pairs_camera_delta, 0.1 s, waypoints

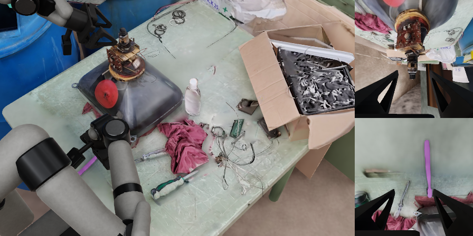R -211 114 1174, -5 58 81, -66 -63 41, 89. L -188 -238 1131, 73 19 66, -30 -78 55, 71. Camera 1086, 0 -58 -82

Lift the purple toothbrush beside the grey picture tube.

R: position x=-43 y=-11 z=+15 rotation rx=+0.3 ry=+0.7 rz=-3.5 | L: position x=+1 y=-1 z=+0 rotation rx=-0.4 ry=+0.2 rz=-0.2 grip=+2
